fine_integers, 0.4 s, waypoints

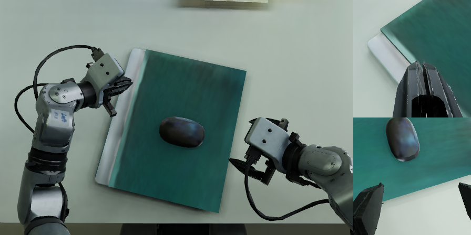R 220 -119 126, 33 58 -75, 87 -49 1, 80. L 358 121 76, 44 -62 -65, -81 -59 1, 2. Camera 144 10 702, 21 0 -98, 1 -100 0
22048,-11879,12626,-22793,-13368,-8748,7980,35786,12128,7559,22702,-11547,10421,235

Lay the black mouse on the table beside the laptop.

22768,-9612,11710,-22201,-14424,-7984,7980,37497,13409,7231,23090,-10067,11139,0
